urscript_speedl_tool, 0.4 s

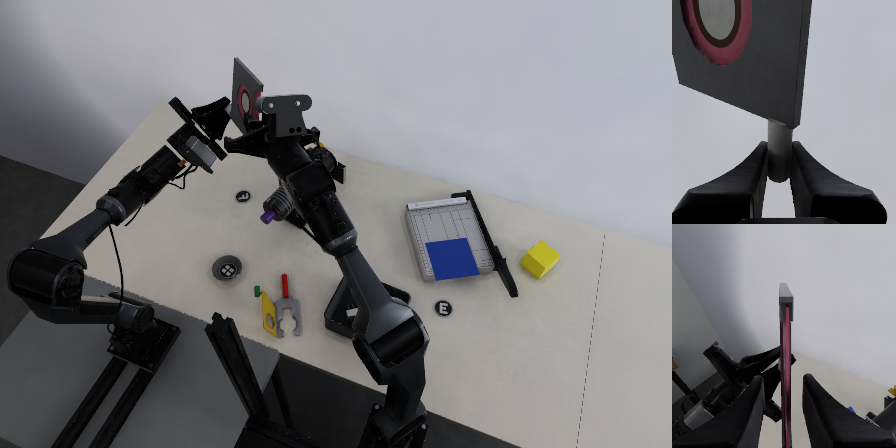R -136 622 659, -49 20 85, 86 29 43, 27. L -217 693 771, 72 -31 62, 38 92 2, 15. Camera 1154, 0 82 58, 100 0 0

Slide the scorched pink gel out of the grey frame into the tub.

speedl(in_tool([-0.001, 0.000, -0.001, 0.00, 0.00, 0.00]), a=5) # right
rq_move(187) # right
speedl(in_tool([0.000, 0.000, 0.000, 0.00, 0.00, 0.00]), a=5) # left
rq_move(255) # left
